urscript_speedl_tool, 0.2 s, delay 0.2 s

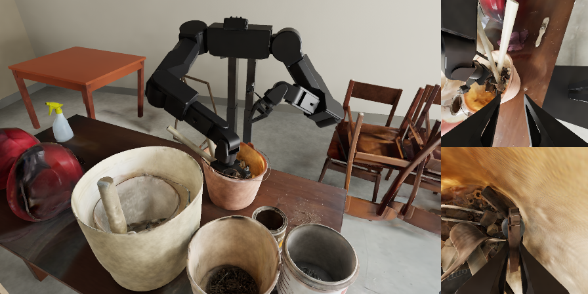R 8 700 783, -12 98 -14, -67 -18 -72, 17. L 122 542 981, -68 68 -27, 4 40 92, 40. Camera 798, 0 56 83, 100 0 0

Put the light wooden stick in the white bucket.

speedl(in_tool([0.042, -0.003, -0.072, -0.04, 0.32, -0.54]), a=5) # right
rq_move(255) # right
speedl(in_tool([0.000, 0.000, 0.000, 0.00, 0.00, 0.00]), a=5) # left
rq_move(152) # left
